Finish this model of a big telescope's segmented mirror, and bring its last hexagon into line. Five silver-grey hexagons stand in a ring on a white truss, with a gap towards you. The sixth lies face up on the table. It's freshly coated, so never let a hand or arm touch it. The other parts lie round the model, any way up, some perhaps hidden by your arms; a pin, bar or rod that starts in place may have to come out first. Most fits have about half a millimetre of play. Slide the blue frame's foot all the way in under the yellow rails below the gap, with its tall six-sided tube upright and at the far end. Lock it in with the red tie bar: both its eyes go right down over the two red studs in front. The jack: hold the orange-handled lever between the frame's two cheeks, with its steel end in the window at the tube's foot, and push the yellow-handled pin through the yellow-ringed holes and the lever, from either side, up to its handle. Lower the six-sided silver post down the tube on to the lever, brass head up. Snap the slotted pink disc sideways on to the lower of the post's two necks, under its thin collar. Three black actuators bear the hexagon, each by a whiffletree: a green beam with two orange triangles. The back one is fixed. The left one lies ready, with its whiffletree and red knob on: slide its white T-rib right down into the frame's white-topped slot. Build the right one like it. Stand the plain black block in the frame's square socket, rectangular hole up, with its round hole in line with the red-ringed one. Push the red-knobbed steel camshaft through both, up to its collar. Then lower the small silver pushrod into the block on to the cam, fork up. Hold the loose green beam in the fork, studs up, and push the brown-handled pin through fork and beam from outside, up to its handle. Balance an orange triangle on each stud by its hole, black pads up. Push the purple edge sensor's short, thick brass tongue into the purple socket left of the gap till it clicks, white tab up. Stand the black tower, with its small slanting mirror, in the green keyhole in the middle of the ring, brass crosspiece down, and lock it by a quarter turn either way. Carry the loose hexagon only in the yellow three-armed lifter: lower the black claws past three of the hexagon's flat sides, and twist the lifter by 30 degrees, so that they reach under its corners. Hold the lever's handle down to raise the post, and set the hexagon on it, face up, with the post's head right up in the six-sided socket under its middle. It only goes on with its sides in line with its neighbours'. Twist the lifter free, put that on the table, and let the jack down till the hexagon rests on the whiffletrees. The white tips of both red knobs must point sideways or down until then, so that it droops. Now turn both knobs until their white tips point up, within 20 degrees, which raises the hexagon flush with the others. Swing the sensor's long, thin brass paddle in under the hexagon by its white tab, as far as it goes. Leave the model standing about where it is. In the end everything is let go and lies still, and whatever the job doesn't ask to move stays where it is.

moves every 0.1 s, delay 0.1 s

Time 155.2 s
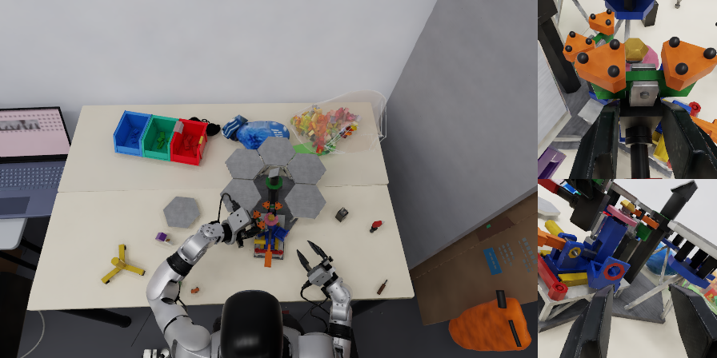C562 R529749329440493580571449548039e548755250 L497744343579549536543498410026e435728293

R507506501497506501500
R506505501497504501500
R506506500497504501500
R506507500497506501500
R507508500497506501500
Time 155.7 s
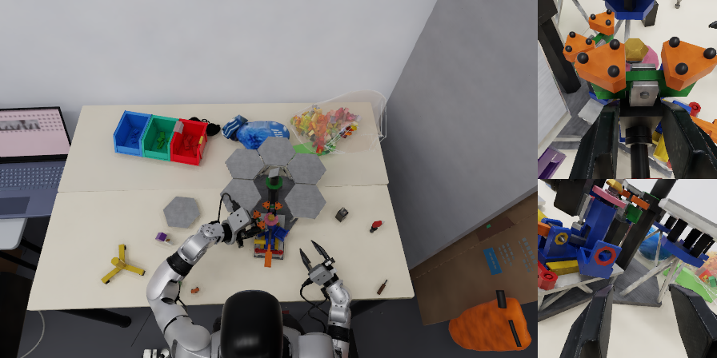C562 R532752330447495585576453545039e546756249 L497744343579549536543498410026e435728293

R506506500497505500500
R504504500498503500500
R502503499
R501501498
R501501498
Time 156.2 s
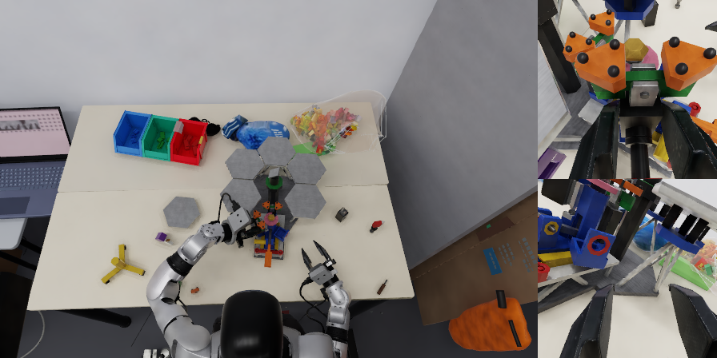C562 R534754331451497587579455542039e545756248 L497744343579549536543498410026e435728293

R501501498
hold
hold
hold
hold
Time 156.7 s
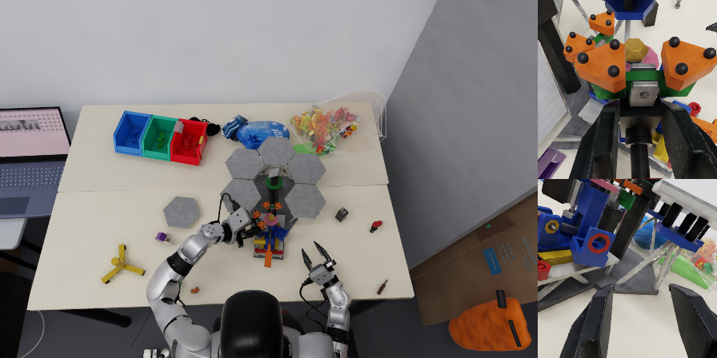C562 R534754330452498588579455542039e545756248 L497744343579548537543498410026e435728293

hold
L499499501501500500490
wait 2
L499501501
L499503501
L500504500
L499507499
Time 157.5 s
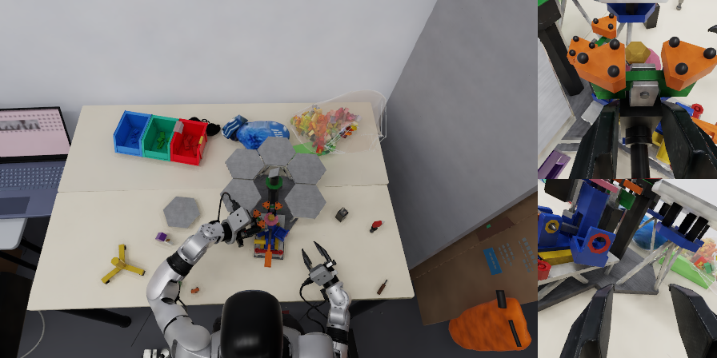C562 R534754330452498588579455542039e545756248 L497743343579548538543500410026e435728293

L499509499
L500509499
L500509499
L500510498
L500511498
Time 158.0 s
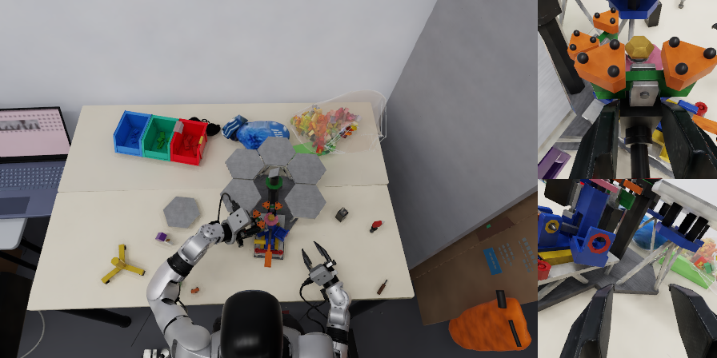C562 R534754330452498588579455542039e545756248 L497745344579547538543500410026e435729293

L501512498
L500512498
L500514498
L500517498
L500500500500500500490
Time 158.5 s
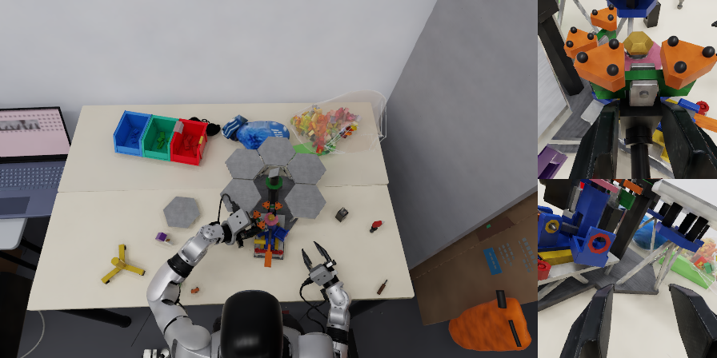C562 R534754330452498588579455542039e545756248 L497745344581546538542501409026e435729292

hold
L500502499
hold
L500502500
L499500499
L499498499498500500490
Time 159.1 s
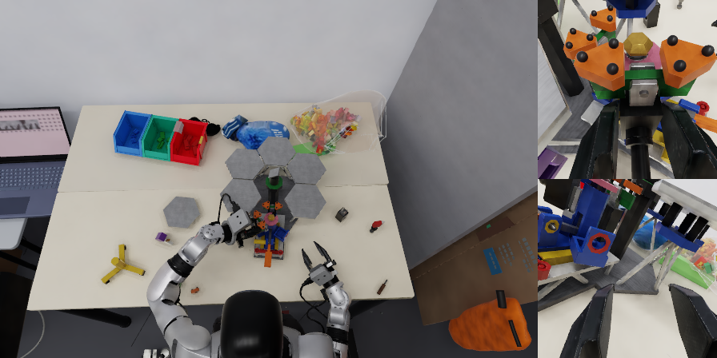C562 R534754330452498588579455542039e545756248 L497745344580546538542501409026e435729292

L499498498
L499497499
L500497499
L500498499
L500498499
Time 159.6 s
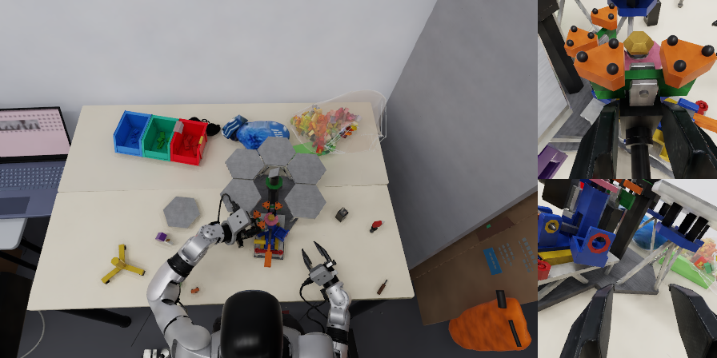C562 R534754330452498588579455542039e545756248 L497745344580547538543500410026e435729292

L500498499
hold
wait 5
L500499499
hold
hold
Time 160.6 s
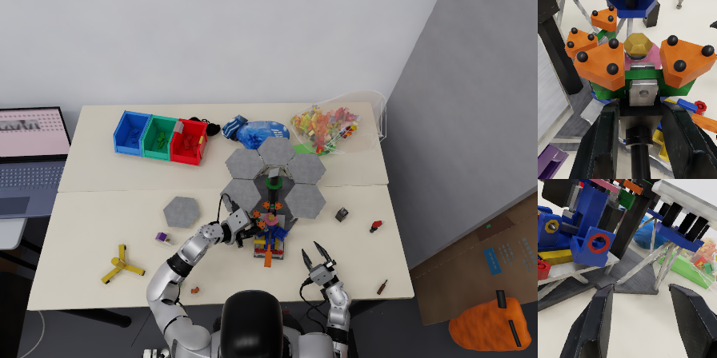C562 R534754330452498588579455542039e545756248 L497745343580546537542500409026e434729292

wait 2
L500502500
L500503500
L500505500
L500506500
L500508500
L500509500
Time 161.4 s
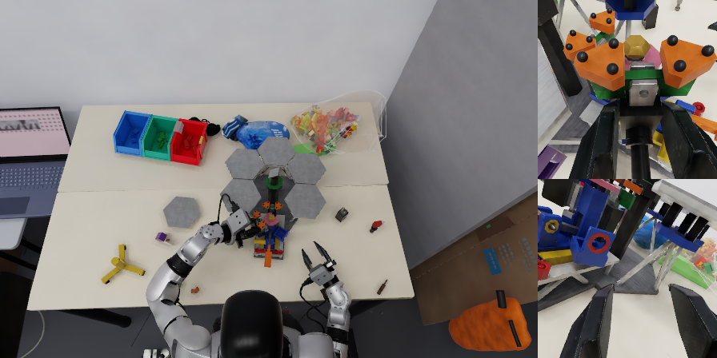C562 R534754330452498588579455542039e545756248 L497745343581546537542500409026e434729292

L500510500
L500509500
L500511500
L500512499
L500514499
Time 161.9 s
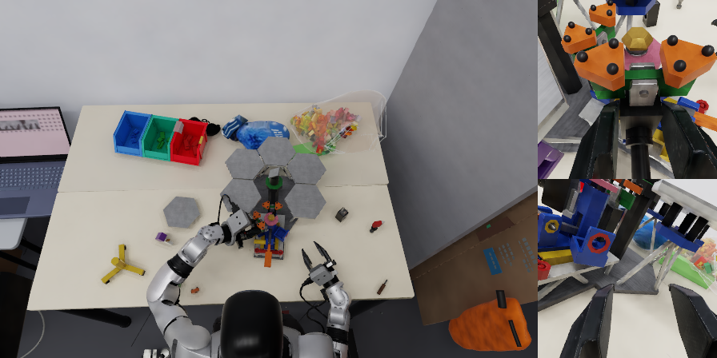C562 R534754330452498588579455542039e545756248 L497747343581545538542500409026e434730291

L500514499
L500512499
L500512499
L500513499
L500513499
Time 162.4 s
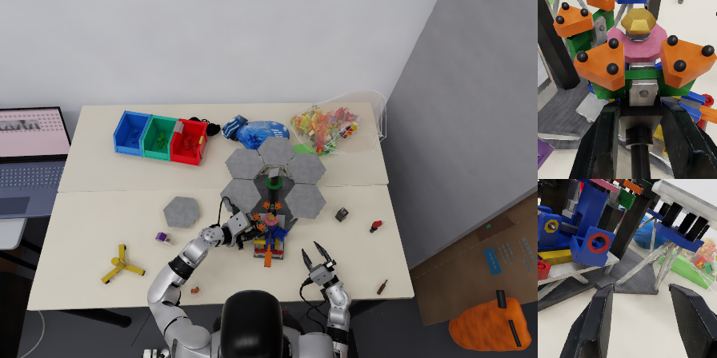C562 R534754330452498588579455542039e545756248 L497750343581545538542500409026e435732291

L500509499
L500507499
L500506499
L500505499
L500505499
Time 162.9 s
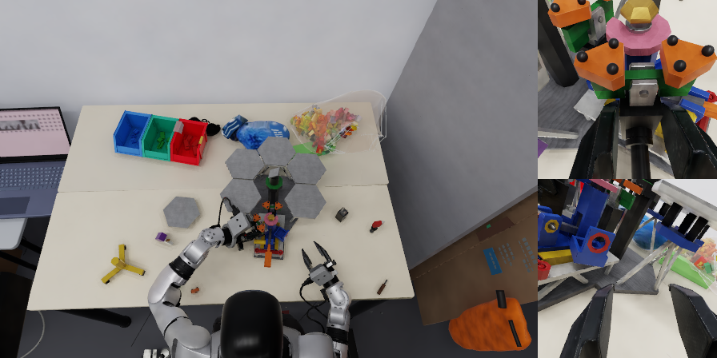C562 R534754330452498588579455542039e545756248 L497752343581545538542500409026e435732290

L500504499
L500503499
L500503499
L500503499
L500503499
